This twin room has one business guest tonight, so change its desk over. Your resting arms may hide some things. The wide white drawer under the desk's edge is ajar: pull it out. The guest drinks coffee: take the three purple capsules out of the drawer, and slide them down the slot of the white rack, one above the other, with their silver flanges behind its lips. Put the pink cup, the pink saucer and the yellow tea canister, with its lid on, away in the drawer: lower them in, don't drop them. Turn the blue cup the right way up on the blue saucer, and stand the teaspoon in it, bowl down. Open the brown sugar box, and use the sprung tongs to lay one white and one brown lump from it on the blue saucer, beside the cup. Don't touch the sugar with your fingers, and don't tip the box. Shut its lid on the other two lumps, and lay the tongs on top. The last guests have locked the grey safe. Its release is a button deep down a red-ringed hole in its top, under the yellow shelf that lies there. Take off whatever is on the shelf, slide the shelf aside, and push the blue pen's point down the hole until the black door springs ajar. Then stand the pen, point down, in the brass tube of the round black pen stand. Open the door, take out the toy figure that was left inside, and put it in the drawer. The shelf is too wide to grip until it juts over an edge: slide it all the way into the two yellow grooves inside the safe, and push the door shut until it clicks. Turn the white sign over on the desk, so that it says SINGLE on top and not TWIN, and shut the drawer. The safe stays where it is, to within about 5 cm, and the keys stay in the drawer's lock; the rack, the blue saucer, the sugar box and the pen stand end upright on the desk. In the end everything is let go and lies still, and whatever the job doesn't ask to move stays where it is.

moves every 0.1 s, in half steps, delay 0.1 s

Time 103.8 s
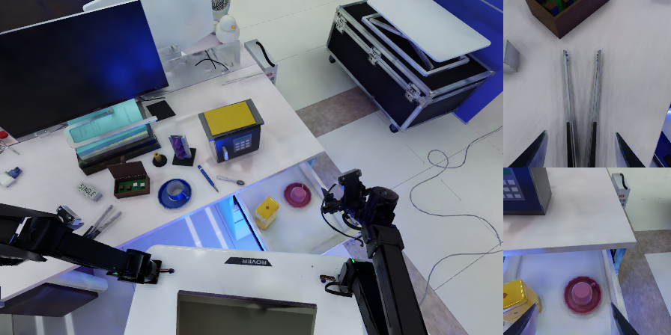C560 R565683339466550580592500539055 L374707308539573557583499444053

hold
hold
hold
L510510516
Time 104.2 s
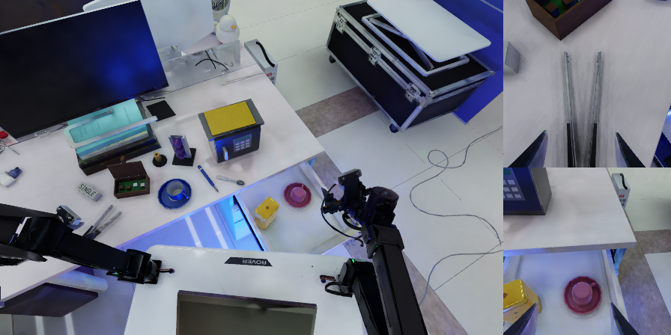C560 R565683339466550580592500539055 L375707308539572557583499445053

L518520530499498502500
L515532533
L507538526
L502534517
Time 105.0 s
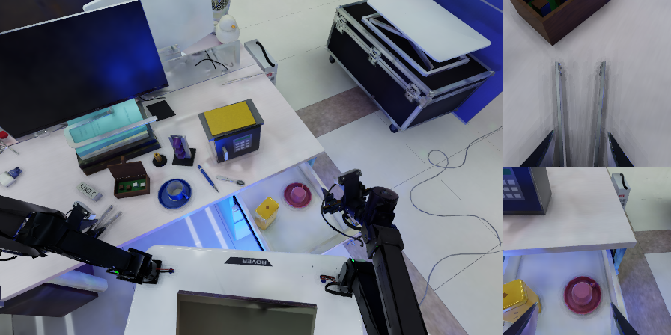C560 R565683339466550580592500539055 L379715315538573557583500445034

L497502501
hold
hold
hold
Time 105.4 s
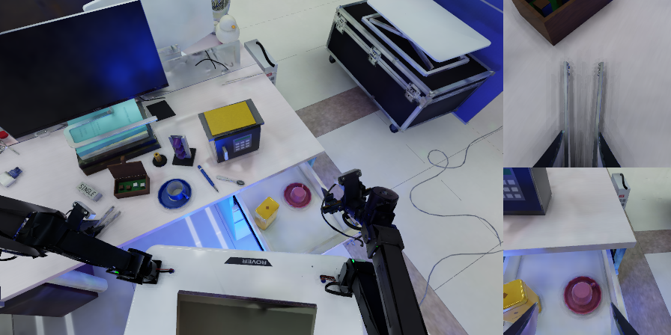C560 R565683339466550580592500539055 L379715315538573557584500445026

hold
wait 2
L499474502499502502500
L501446503
L509418525487520520500
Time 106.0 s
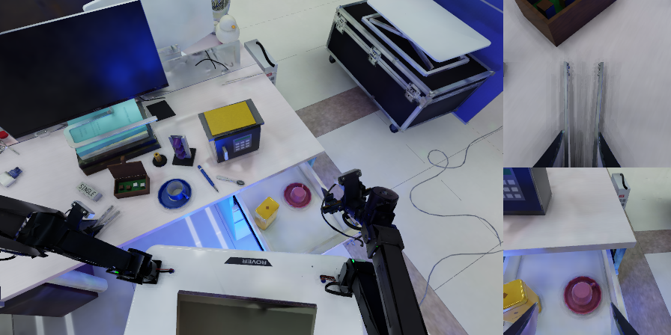C560 R565683339466550580592500539055 L378713315537573558584501445026

L518410548475536534500
L519410562467546546500
L519418562461546548500
L518440568460544551500
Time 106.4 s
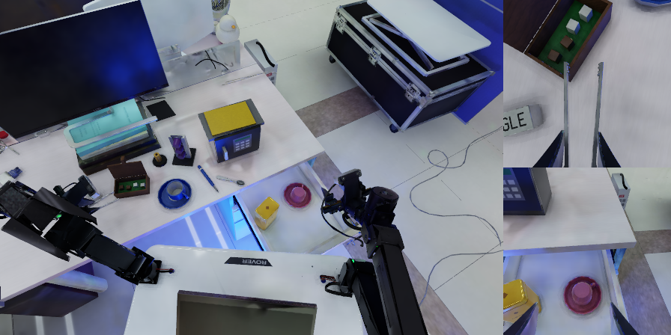C560 R565683339466550580592500539055 L380696326529588538565511425026

L519460576461544552500
L515486574461542552500
L509502573464540551500
L501510550471530541500
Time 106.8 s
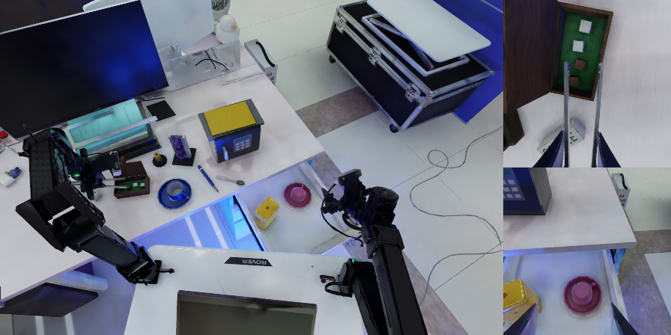C560 R565683339466550580592500539055 L386690343506599509534507406026

L493508530481522533500
L488502510490510519500
L487496502496504512500
L488492501499500506500
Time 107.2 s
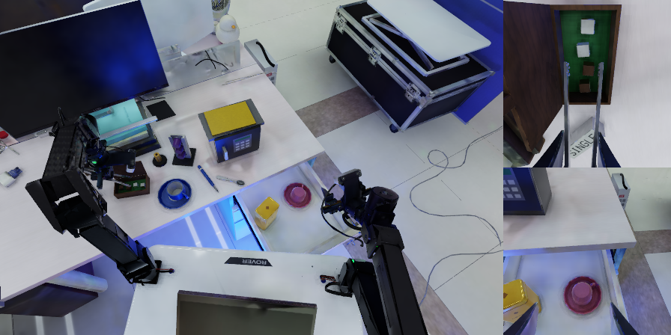C560 R565683339466550580592500539055 L387693348492600498520500402026

L490492502
L494494499
L494494499
L494496499
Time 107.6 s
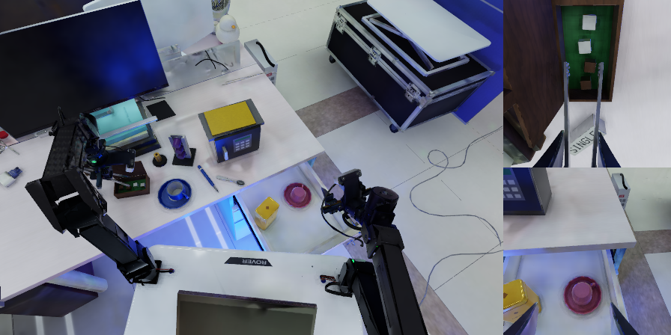C560 R565683339466550580592500539055 L387693349490600498520500402026

L496496498
hold
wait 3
L504514500
L509530500
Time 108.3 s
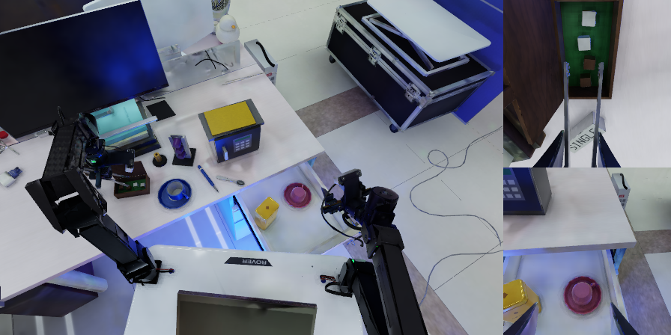C560 R565683339466550580592500539055 L386693348489599498520500402026

L512536502
L512532507
L511530508
L512530507
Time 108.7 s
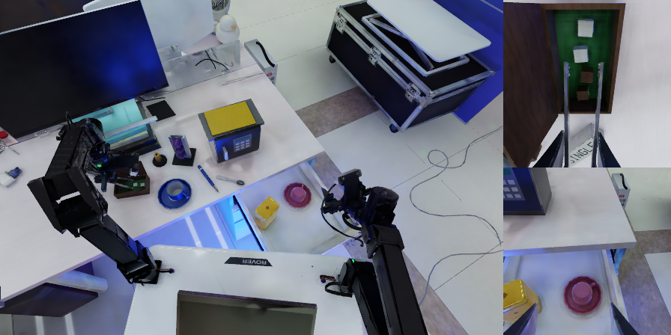C560 R565683339466550580592500539055 L388698348489599498520500402026

L509520505500498500485
L504510502500498500485
L500506500500498500491
L500506500500500500493
